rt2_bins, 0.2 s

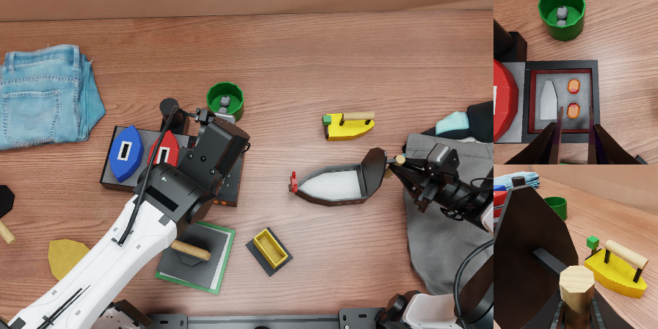R 295 -269 134, 64 73 -23, 75 -66 1, 17. L 294 78 189, 55 -9 -83, -19 -98 -2, 27. Camera 25 31 893, 34 -1 -94, -3 -100 0

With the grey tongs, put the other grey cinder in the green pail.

0 128 128 128 128 128 128 255 128 128 128 128 128 129 185
